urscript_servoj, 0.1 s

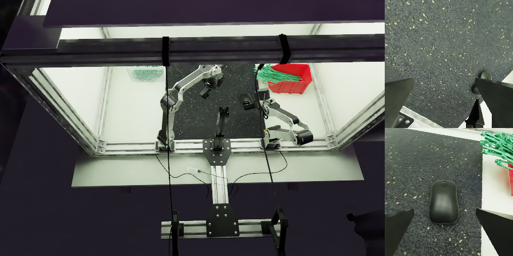R joints 18 56 17 -7 3 2, 258 -221 84, 67 16 -73, 24 -97 1, 87. L joints -47 101 95 -72 -1 -91, 253 24 201, 13 -14 -98, 68 -70 19, 87. Camera -579 154 1389, 46 -1 -89, -2 -100 0
servoj([0.3092, 0.9698, 0.2998, -0.1165, 0.0458, 0.0411]) # right
rq_move(4) # right
servoj([-0.8140, 1.7631, 1.6618, -1.2626, -0.0109, -1.5956]) # left
rq_move(2) # left

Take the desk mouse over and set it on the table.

servoj([0.3133, 0.9309, 0.3142, -0.1417, 0.0494, 0.0435]) # right
rq_move(0) # right
rq_move(0) # left
